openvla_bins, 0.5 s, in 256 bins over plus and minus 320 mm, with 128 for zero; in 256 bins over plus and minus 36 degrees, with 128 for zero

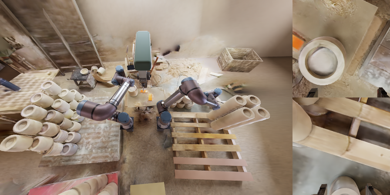R 791 87 1309, -1 51 86, -96 22 -14, 61. L -269 -171 1226, -1 37 93, -86 47 -20, 88. Camera 1534, 0 -51 -86

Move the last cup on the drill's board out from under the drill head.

128 128 128 128 128 128 176 130 138 141 113 117 106 255
